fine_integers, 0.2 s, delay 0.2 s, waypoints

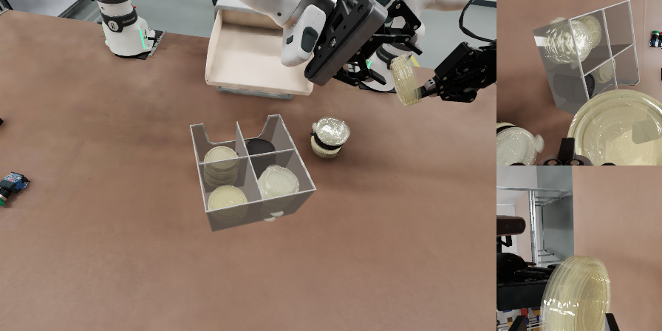R 515 258 352, -2 93 -38, 1 -38 -93, 64. L 515 329 303, 1 -74 -67, 1 -67 74, 1. Camera 932 5 567, -59 2 -81, -9 99 9
51467,25778,35153,-19563,-170,118,6430,51482,32893,30287,23022,220,91,109

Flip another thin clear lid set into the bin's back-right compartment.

51563,25715,35215,-19556,-116,173,5973,51591,32872,30244,23159,222,140,0
